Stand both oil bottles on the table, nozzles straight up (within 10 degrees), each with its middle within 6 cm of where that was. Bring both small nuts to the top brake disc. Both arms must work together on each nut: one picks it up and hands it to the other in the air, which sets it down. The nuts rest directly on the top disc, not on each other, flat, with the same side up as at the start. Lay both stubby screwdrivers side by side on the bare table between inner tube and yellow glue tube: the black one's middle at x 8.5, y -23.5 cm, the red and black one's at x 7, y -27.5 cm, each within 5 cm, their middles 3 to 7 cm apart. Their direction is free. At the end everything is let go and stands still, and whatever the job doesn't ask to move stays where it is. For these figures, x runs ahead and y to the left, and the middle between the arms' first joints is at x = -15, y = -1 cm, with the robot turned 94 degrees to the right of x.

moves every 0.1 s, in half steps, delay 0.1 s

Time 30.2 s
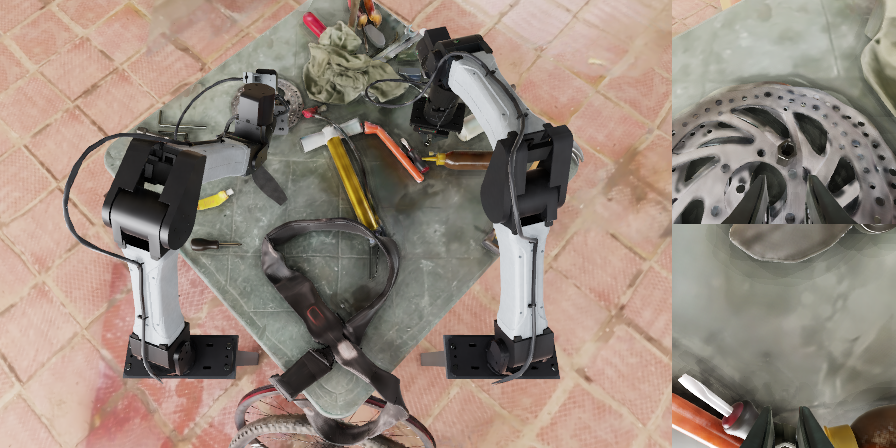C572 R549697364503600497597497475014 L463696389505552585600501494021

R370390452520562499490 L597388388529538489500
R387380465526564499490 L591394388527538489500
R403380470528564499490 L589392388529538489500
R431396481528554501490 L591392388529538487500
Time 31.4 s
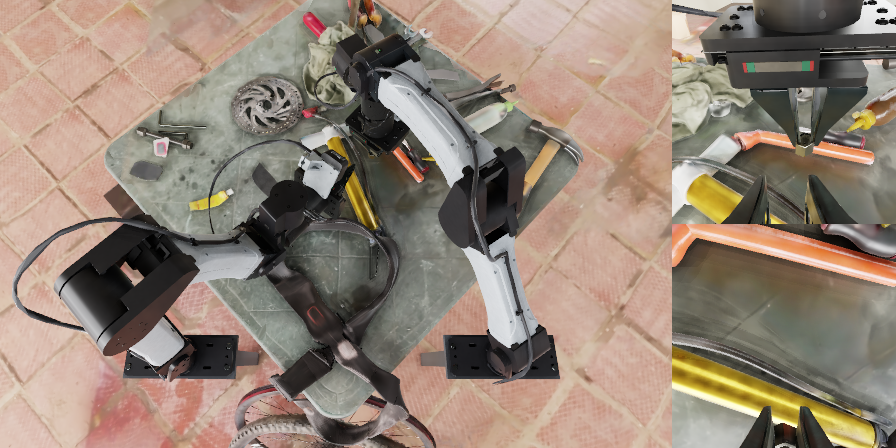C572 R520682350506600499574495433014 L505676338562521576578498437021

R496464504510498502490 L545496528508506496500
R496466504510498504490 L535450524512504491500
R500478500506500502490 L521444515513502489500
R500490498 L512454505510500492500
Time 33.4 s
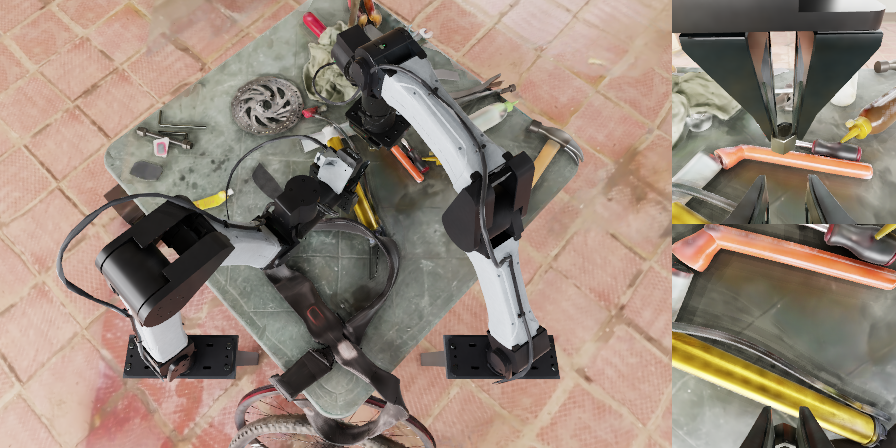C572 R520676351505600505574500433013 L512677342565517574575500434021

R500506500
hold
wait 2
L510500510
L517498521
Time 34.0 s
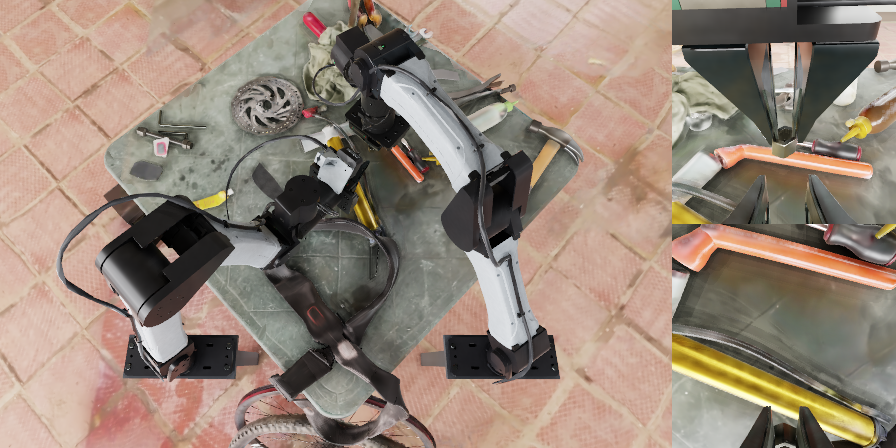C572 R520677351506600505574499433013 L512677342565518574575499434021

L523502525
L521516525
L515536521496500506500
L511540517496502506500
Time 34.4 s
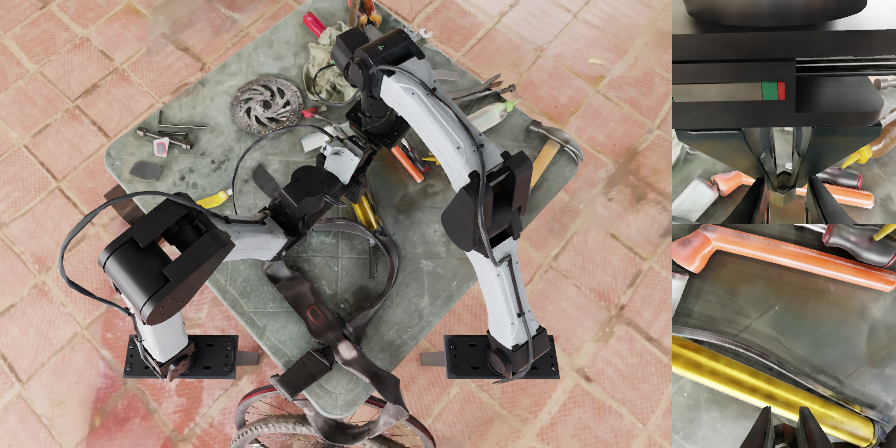C572 R520677351506600505574499433013 L515673346565515574575499434021

L509530514
L510524510
R496500498 L508522508
R496500498 L508520506
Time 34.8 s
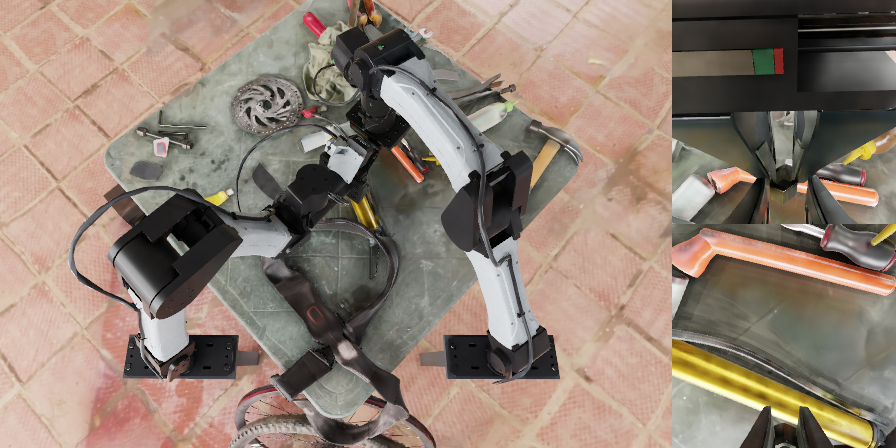C572 R521677351507600505574498433013 L516676347565516574575499434021

R496500498 L506518506
R496500498 L506518506
R496500498 L506518506
R496500496 L504516504
R496500498 L502508502500500502479
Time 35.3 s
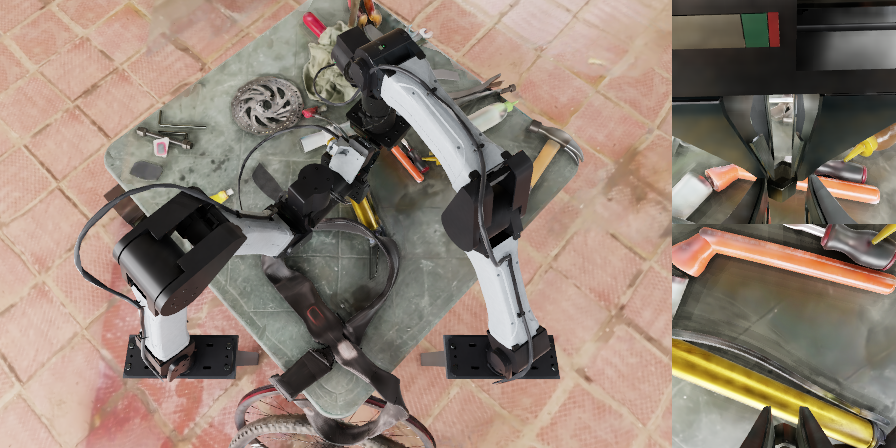C572 R521677351507600505574498433013 L517677347565517574575499434021

L500502502500500500479
L502500500500500500488
L502500500500500500488
L502500500500500500488
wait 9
R498498500500500502515
R498498500500500502515
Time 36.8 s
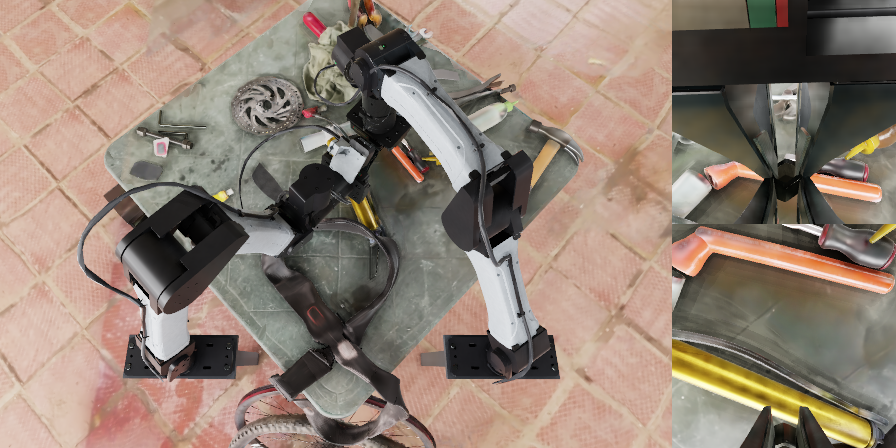C572 R521677351507600505574498433014 L517678347565518574575499434013

R498498500500498502512
R506498504
R521492519 L483500487
R537486534 L467498477
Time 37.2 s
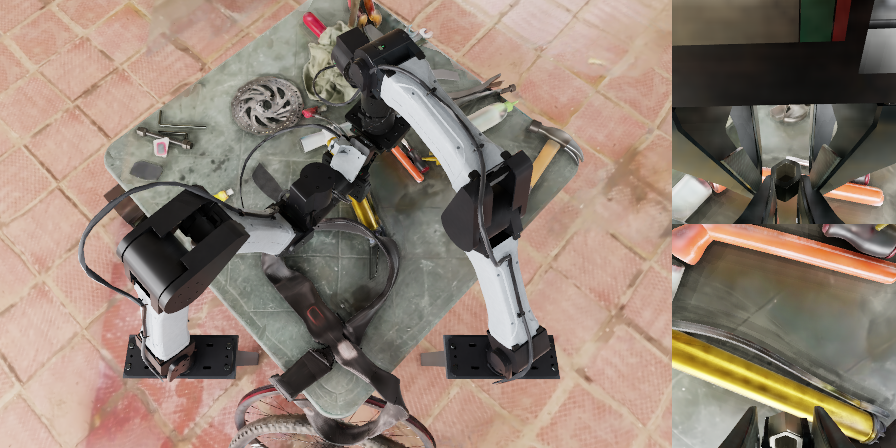C572 R520677350505600503574498433027 L517678348565517574575499434013

R576484549506506504506 L436510495494490504490
R615486565512510511506 L411518522490480506490
R659488565511516515510 L389522559488470505490
R674470556513516517507 L378530577484464505490
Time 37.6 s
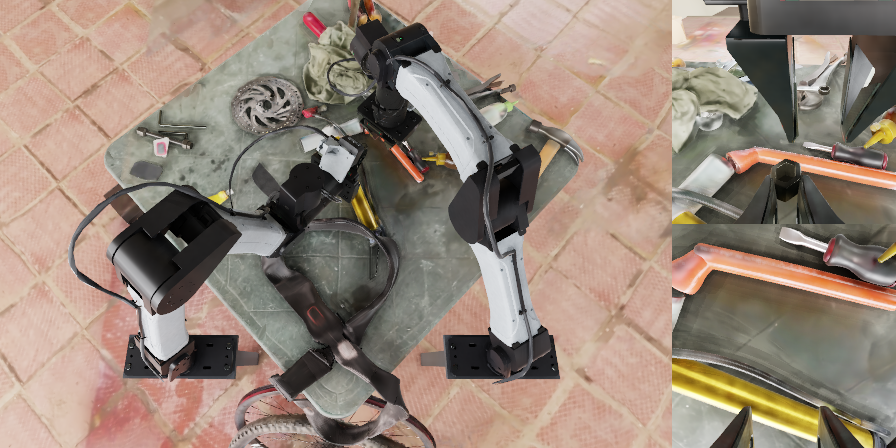C572 R528681356499600501572501431034 L510680350560521577579499438013

R670458550517514521511 L378534583482462505490
R664460547519510521508 L382532587484462503490
R660468543517510521511 L388528591486460501490
R660472543515510521507 L386542591484460503490
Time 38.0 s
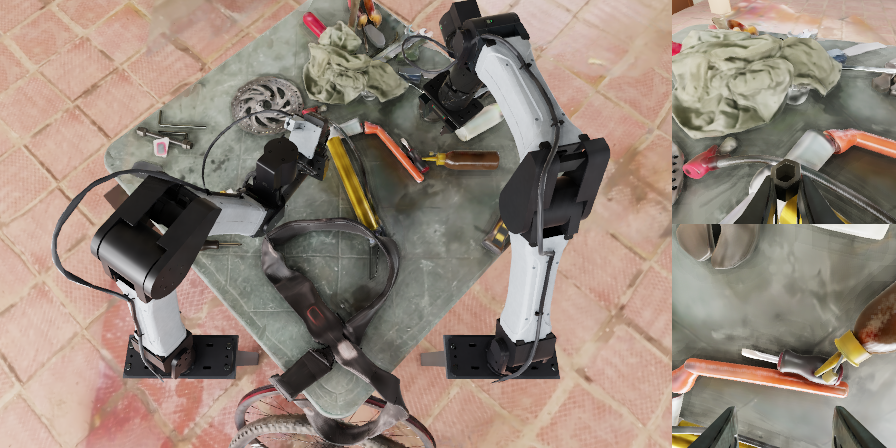C572 R554680365487599507563513423048 L491685364544529585589498454013

R658474543517510523511 L384552589482460505490
R658474551519510523508 L382550589482458505490
R642500552513508521509 L382546589482458505490
R624528546505506518505 L382544589484458505490
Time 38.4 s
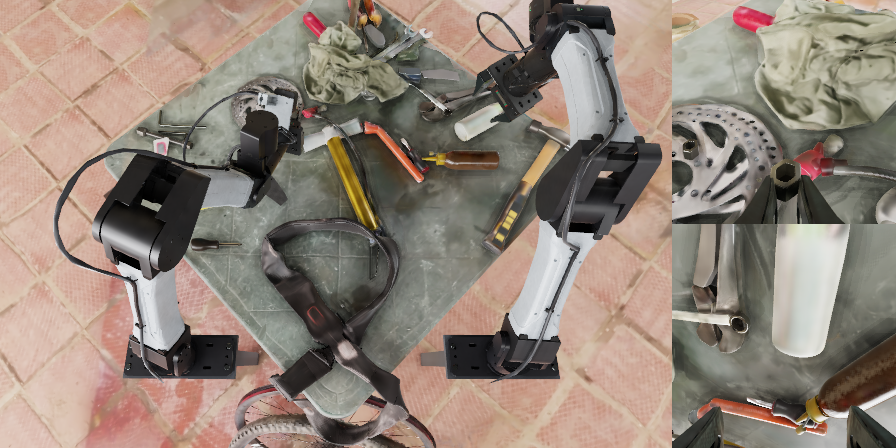C572 R579677372474595516552527419062 L474691380526539588596497473013

R573544533500502510500 L390540581486460505490
R535546524498500504500 L397540573486462505490
R518522511 L424540549490472504490
R514502507 L445540530494480504490
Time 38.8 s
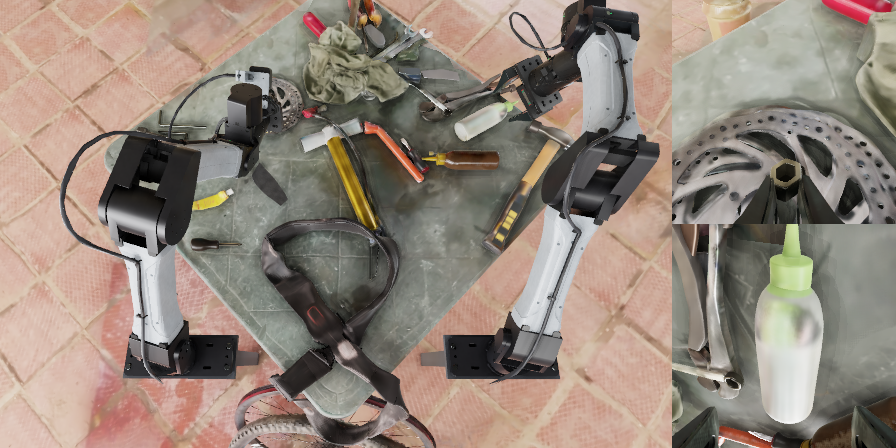C572 R590684377467593515548530417065 L460696393510546588599499490013

R516492503 L466542506494486502490
R518492503502500494500 L478542499496490502490
R518496501500500494500 L482530497496492502490
R518498503500500494500 L482520497498492502490
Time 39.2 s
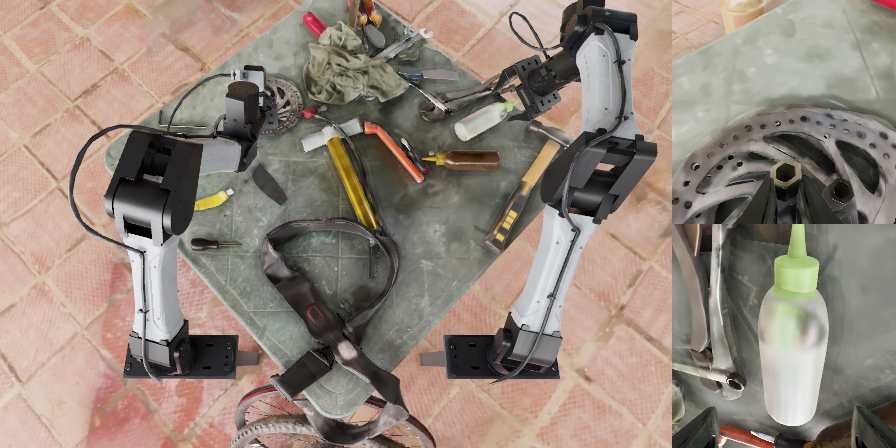C572 R589685378466593515547531418065 L455701397504548588600500496013

R516500501500500494500 L482512497498492502490
R516502499 L484512497498492500490
R512502497 L484512497498494500490
R508502496 L484512497498494500490
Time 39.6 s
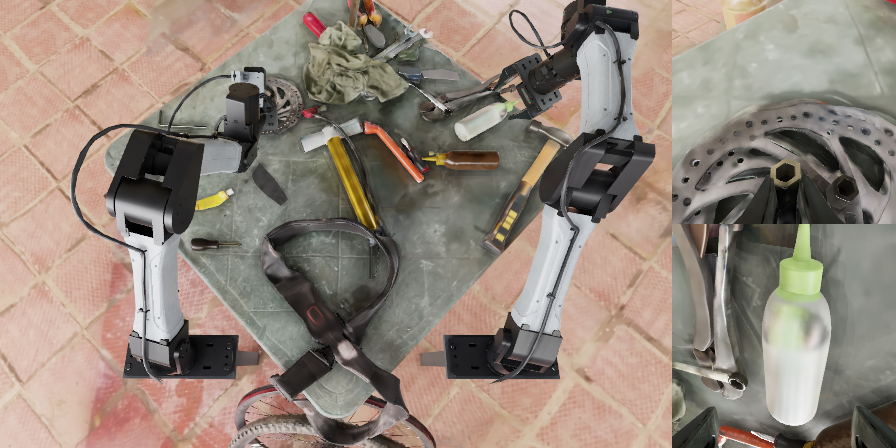C572 R589684378467593515548531418065 L455702397504548588600500496013

R506500498 L486510497498494502490
R504500498 L488510495
L492510496
L494510496
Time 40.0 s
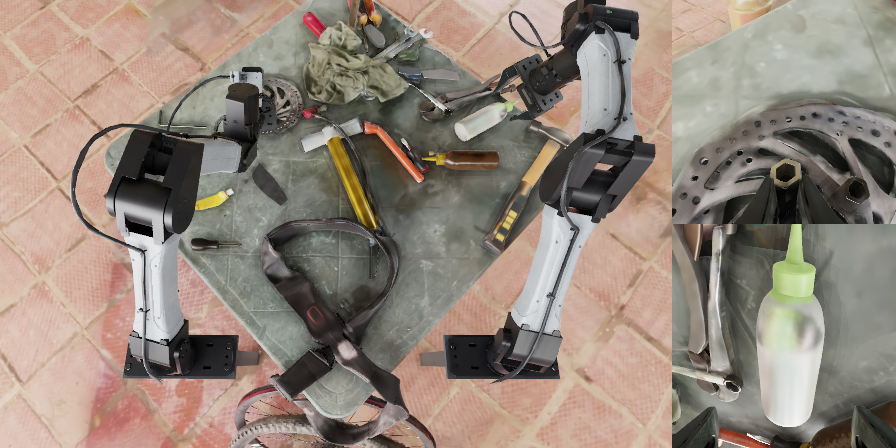C572 R590684378468594515549529418065 L454702397501548588600500498013

L496510496
L496510496
L496510496
L496508496
L498510496
L498508496
L498508496
L498508496
L498508496
L498508496
L498508496
L498508496
L498508496
L498508496
L498508496
R496518504 L500500498498500500514
R494536506500502500500 L500494500498500500512
R487560511 L502492500498500500509
